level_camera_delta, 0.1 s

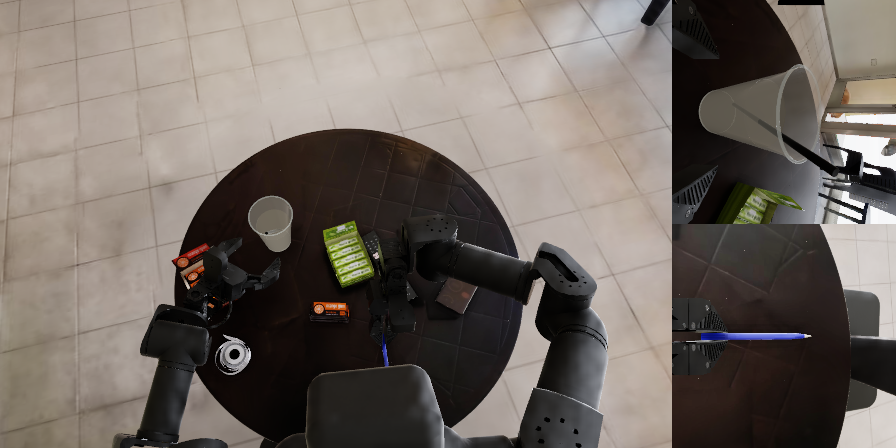R 85 1151 265, 1 92 -39, -99 -4 -12, 8. L -212 1146 495, 44 47 77, 87 0 -49, 108. Camera 1210, -2 90 44, 100 2 0

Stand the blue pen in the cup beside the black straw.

R475453526515487512492 L512514523500500500499
